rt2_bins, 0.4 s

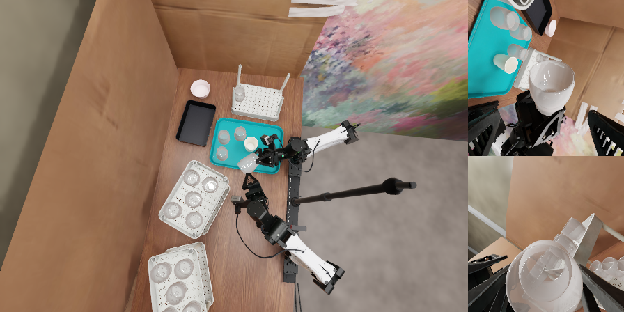R 252 -138 335, 88 38 28, 42 -39 -82, 61. L 257 -38 361, 29 -85 -43, 37 -32 87, 90. Camera 314 125 1310, 3 -27 -96, -99 -11 0

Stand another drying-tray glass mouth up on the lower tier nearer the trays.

0 128 128 128 128 128 128 138 129 121 130 125 127 123 1
